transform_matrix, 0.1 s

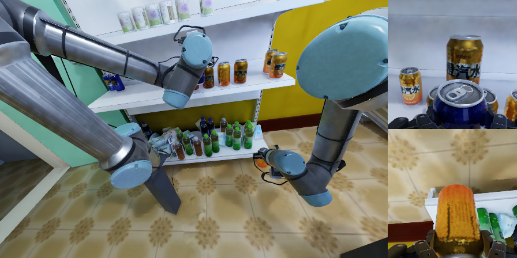R 283 -63 387, 69 13 -71, -18 98 0, 67. L 348 279 853, 87 36 -33, 39 -92 0, 67. Camera -261 41 997, 70 37 -61, 34 -92 -17
right matrix: -0.696 -0.185 0.694 0.283 -0.134 0.983 0.127 -0.063 -0.705 -0.005 -0.709 0.387; gripper: 0.067
left matrix: 0.300 0.386 0.872 0.348 0.129 -0.923 0.364 0.279 0.945 0.003 -0.327 0.853; gripper: 0.067

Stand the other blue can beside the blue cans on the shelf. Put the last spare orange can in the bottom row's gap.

right matrix: -0.696 -0.187 0.693 0.288 -0.136 0.982 0.128 -0.062 -0.705 -0.005 -0.709 0.404; gripper: 0.026
left matrix: 0.299 0.394 0.869 0.340 0.131 -0.919 0.371 0.303 0.945 0.003 -0.327 0.852; gripper: 0.026
